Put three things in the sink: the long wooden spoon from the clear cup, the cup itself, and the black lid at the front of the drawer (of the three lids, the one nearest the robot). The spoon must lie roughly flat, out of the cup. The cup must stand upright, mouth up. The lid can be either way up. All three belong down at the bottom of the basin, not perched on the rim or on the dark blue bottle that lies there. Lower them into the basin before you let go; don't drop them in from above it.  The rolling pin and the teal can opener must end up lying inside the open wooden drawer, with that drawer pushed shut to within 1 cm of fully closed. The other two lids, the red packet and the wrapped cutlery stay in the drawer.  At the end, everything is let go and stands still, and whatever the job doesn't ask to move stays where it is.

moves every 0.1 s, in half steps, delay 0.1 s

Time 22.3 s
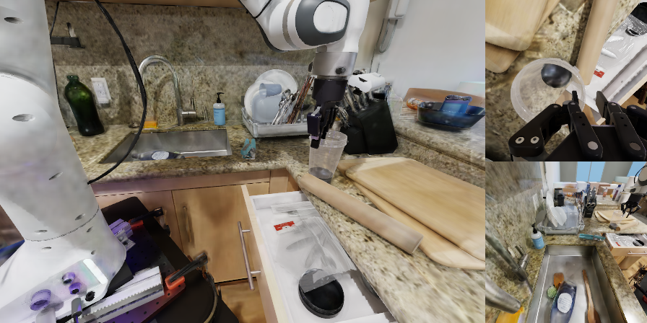C527 R553550377499600500431499428026e449441339

R508508503500500497479
R507504502499500499490
R503504500499500501494
R503504500499500501494
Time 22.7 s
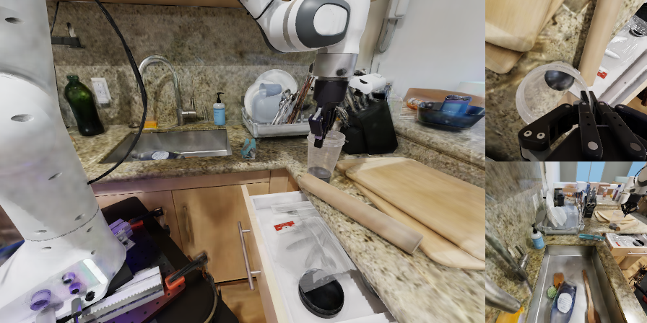C527 R555550378500600500431500428007e449441339

R503504500499500501494
R503504500
R503504500
R503504500
R501504501
R501504501
R500504500
R500504500
R500504500
R500504500
R500504500
R500504500
R500504500
R500480503
R501454507
R498404515
R493356519
R462336539499508499494
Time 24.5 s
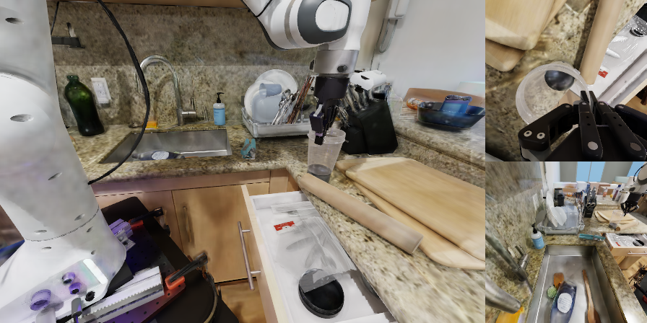C527 R555547380500600501431500427007e449441339

R426336553499514499494
R381380569496522498494
R351424577494526500494
R336462577494530500494
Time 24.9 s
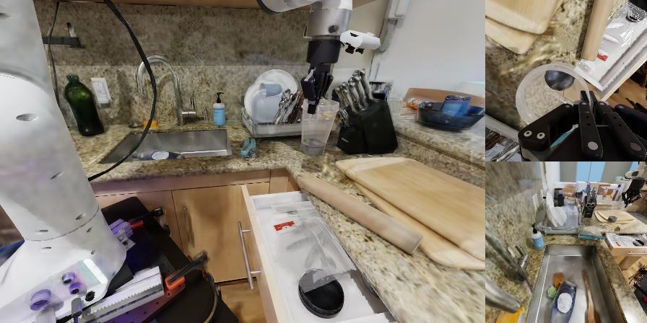C527 R548528391500600503428501431007e443438336

R329482573494532500494
R328490566493534498494
R332488564495534497494
R338490565496532493494
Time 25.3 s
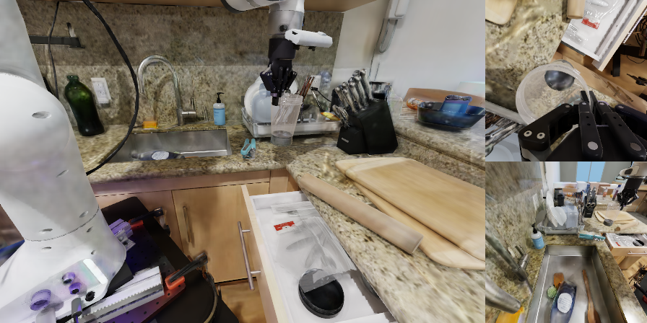C527 R524528407497600501419498442007e434435333

R342494566498528491494
R349502568498524491494
R353508570499522490494
R357518571500518492494
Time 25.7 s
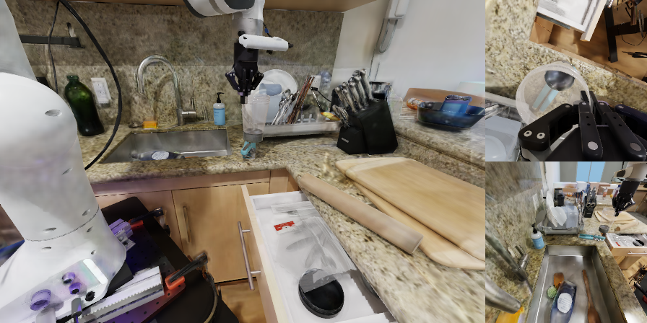C527 R500530422496600500412497452007e428434332

R360524574500514492494
R363530575500510492494
R365536580502508493494
R378558580500508494494
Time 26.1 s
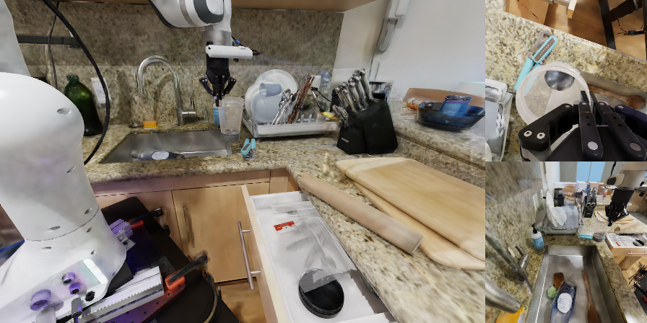C527 R477535435498600499410498456007e425434334

R388578576500506494494
R422614557502506496494
R453642537500506494494
R484660515500506494494
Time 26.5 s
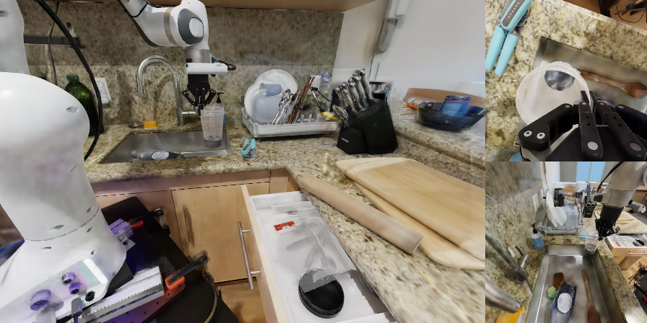C527 R459549447498600500410498457007e426436342

R503668503499504493494
R509654498499502493494
R511636498499502493494
R511596498500502492494
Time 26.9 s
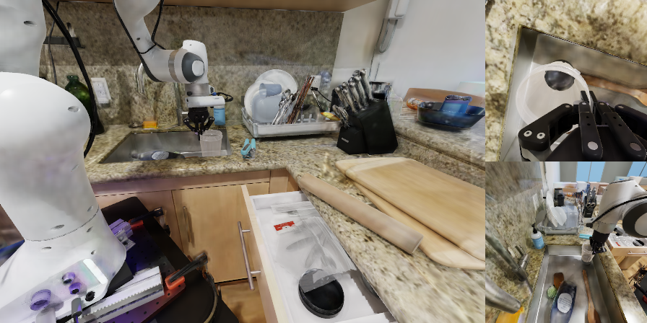C527 R457575448497600500409497458007e432441355

R514564501500502492494
R514538501500502492494
R514524501500502492494
R515506502502500490494
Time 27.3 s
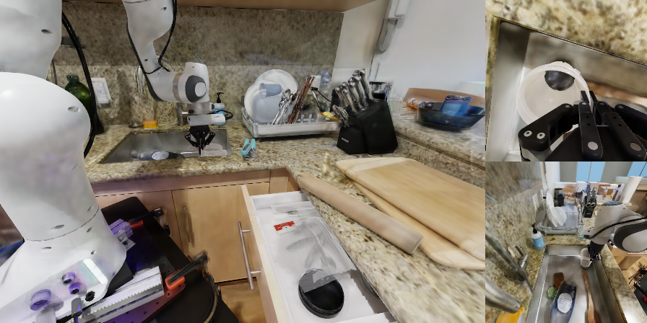C527 R457589448496600499409496459007e436446363

R513504499500500492494
R513504496500500492494
R513502496499500493494
R512502495499500493494
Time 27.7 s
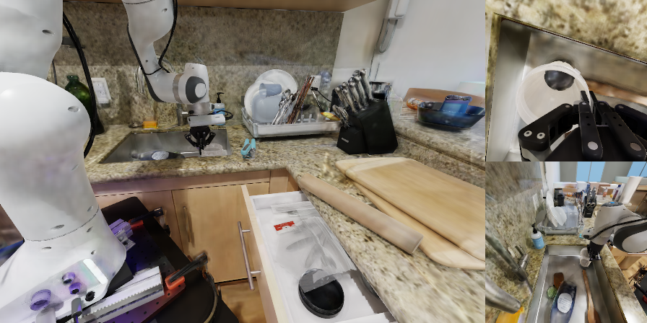C527 R457589448497600500409497459007e436447363

R512502495499500493494
R509502495500502494494
R506500495
R503500495
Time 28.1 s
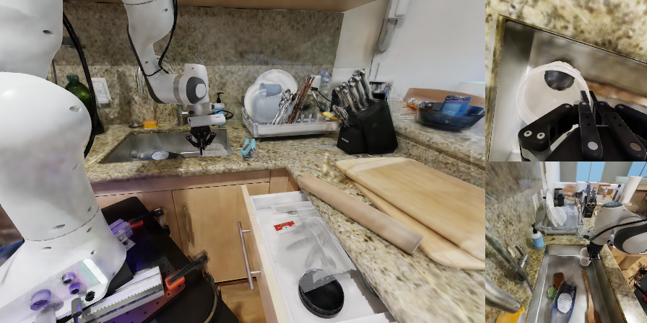C527 R458590449499600500409500459007e436447364

R500500494
R500498494
R500498494
R500498494497500500531
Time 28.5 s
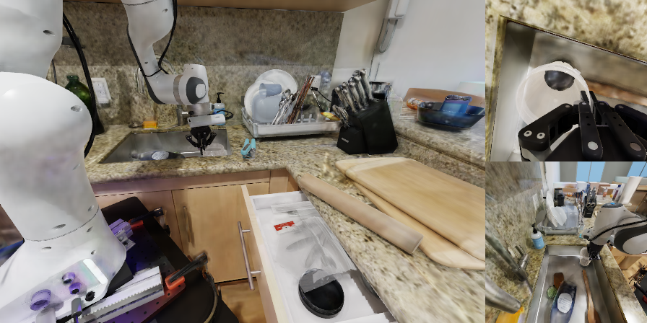C527 R458590449500600501409500459007e436447364

R500498494497500500531
R500496494499500501529
R497490500500500500519
R497464503500500500509
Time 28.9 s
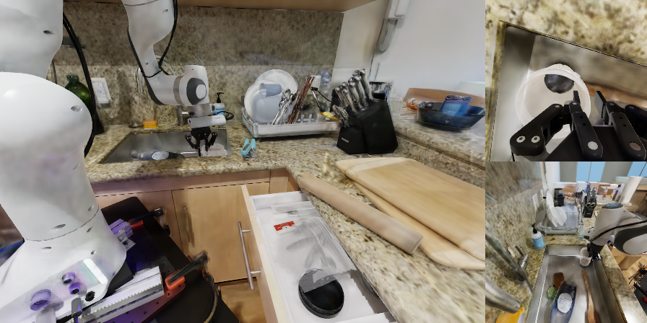C527 R459590447500600500409500459033e436447364

R496438504
R496394501
R495356497
R506340471499498501500
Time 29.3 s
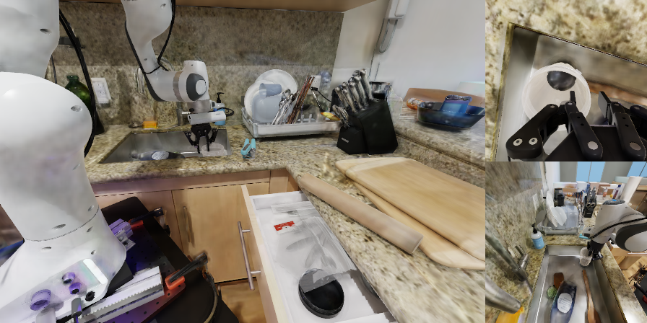C527 R460585448501600500409501459038e434445360

R516340446500494503500
R537380400500492506500
R554420363501488507500
R567460335500486508500
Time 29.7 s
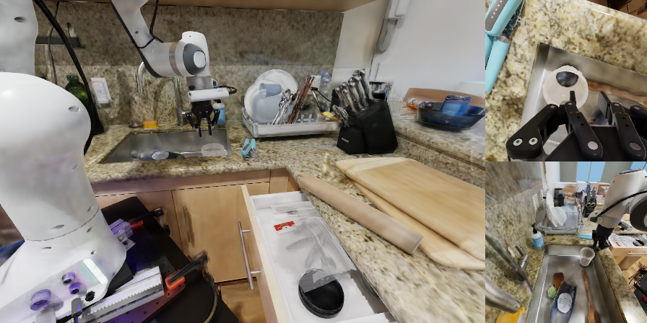C527 R465565442503600500409503458038e429438347

R569482325501486507500
R566490328501484507500
R563490334503484506500
R564488341507484505500
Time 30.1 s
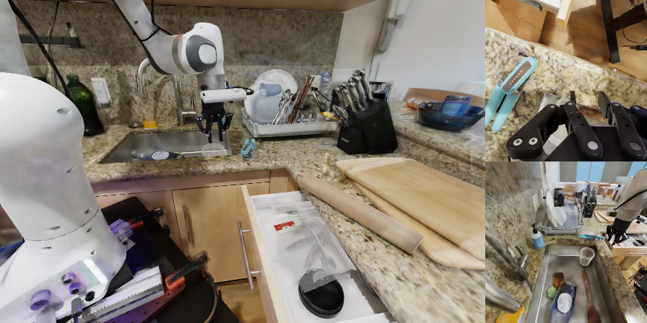C527 R479564417501600497412500453038e426434334

R568488345508484503500
R571488348508484500500
R574488348507482499500
R576490348506482497500
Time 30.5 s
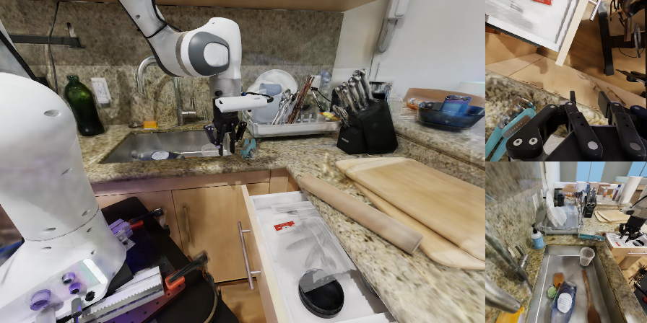C527 R490565393499600497414498448038e423433324

R579490349506482497500
R582490349506482497500
R583492350506482497500
R585492352506482497500
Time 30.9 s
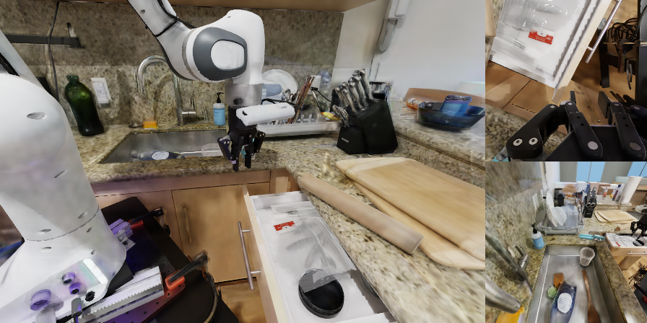C527 R503565369499600498418498443038e422433317

R586492353504482496500
R589492353503480497500
R595492351503480497500
R600500351500482497500
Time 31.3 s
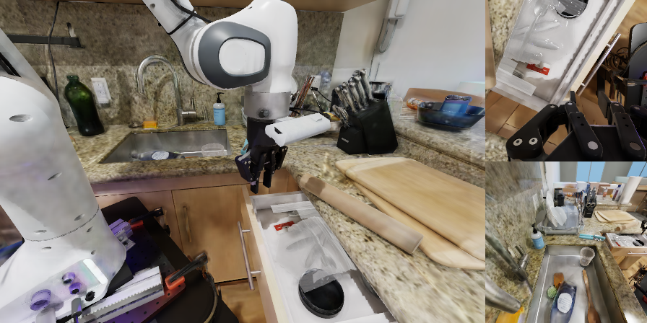C527 R514566346499600500422499438038e423433313

R606510349500482497500
R603540357499484499500
R601568367499486499500
R587604393497490500500
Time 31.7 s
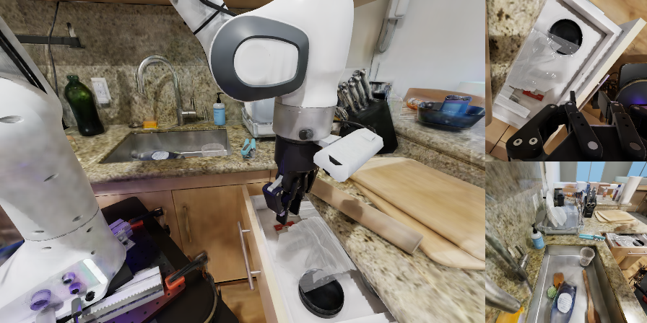C527 R525568323500600501426501433038e430434314

R577630412496492501500
R563622438496494501500
R553606455496494501500
R544568477497494500500
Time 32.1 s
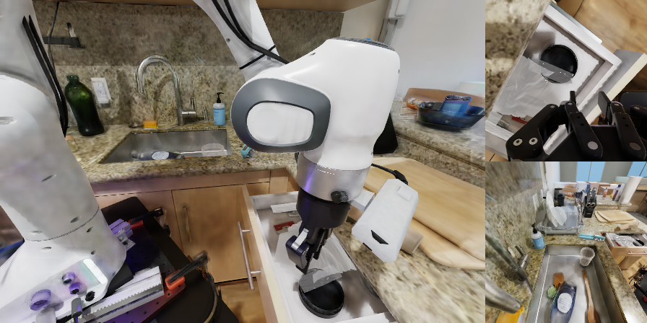C527 R532583310500600501427500432038e448438325

R536534492
R530510503
R526496509504496496500
R523494511507498496500
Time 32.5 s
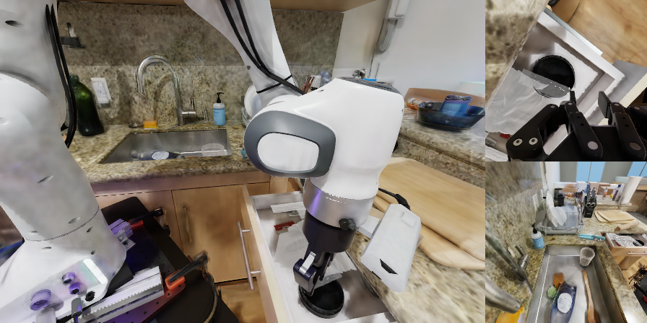C527 R535591307498600497428497431038e457443331

R521494511507498496500
R516496509506498497500
R508498506
R503500503
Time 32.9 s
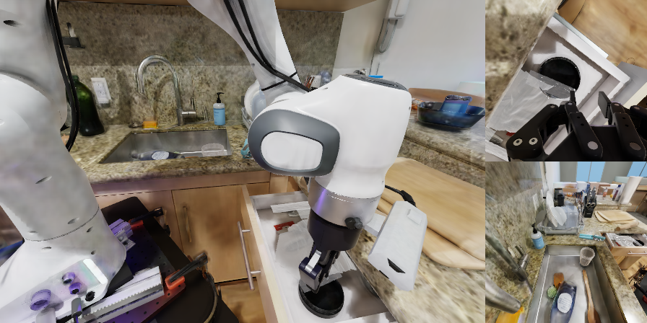C527 R537590308500600499428500430038e457443330

R498502504
R497502503
hold
hold
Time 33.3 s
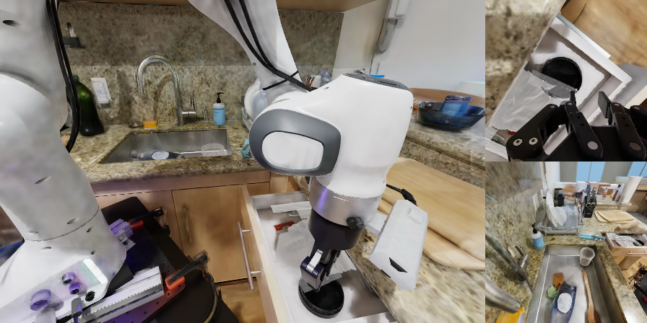C527 R538590308501600500429500430038e458443330

hold
R497524500
R496548498
R499570496499500501494
R503584492497500500494
R508580488496500498495e563540486
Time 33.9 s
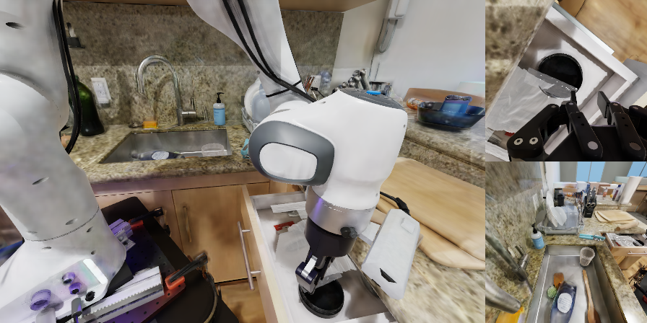C527 R536595309499600502428501431034e461445331

R511572488e555536475
R512560489
R511550488495498497500
R512544489495498497500
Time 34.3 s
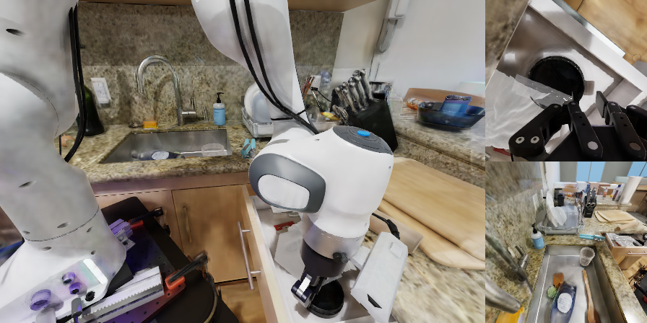C527 R536606309498600502427500431031e469451329

R510544493495496497500e531526469
R510532493496496496500e524518470
R509518492496498496500
R509506489496500496500
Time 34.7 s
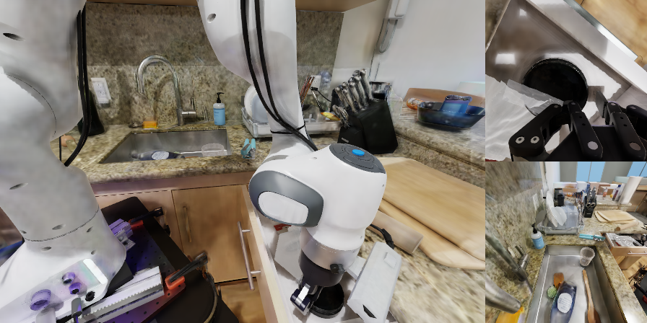C527 R536612309498600502428500430031e474454326

R510498493495500497500
R509496498495500497500
R509498498495500497500
R504498499495500497470
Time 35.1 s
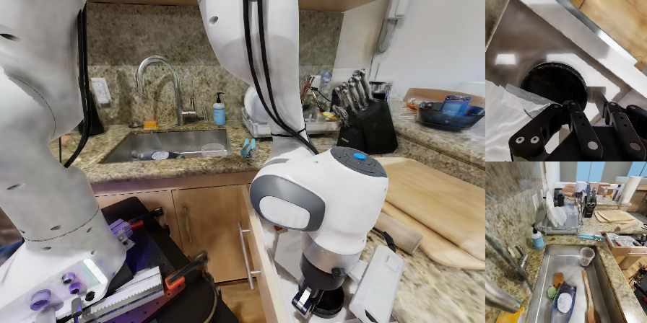C527 R537613308499600502428500430031e474455325

R501500499497500497470
R497500497499500499473
R494502500500500500483
R493500498500500500493
